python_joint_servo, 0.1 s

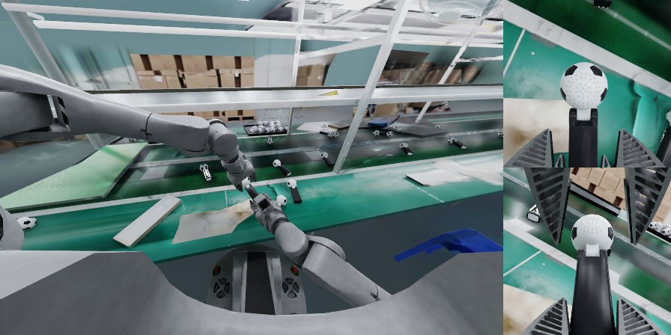R joints -95 -32 -41 -135 1 -45 -21, 252 0 102, 88 29 -37, 43 -80 41, 48. L joints -20 50 117 -131 -168 -28 52, 277 43 169, 43 -21 -88, 43 -81 41, 66. Base. Camera -234 23 600, 84 0 -55, 0 -100 0
right.servo_j([-1.666, -0.552, -0.713, -2.361, 0.018, -0.793, -0.373])
right.gripper.move(0.048)
left.servo_j([-0.344, 0.865, 2.045, -2.287, -2.939, -0.487, 0.911])
left.gripper.move(0.066)
base.move(0.000, 0.000, 0.000)

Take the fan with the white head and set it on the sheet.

right.gripper.move(0.006)
left.servo_j([-0.318, 0.847, 2.053, -2.254, -2.915, -0.486, 0.888])
left.gripper.move(0.068)
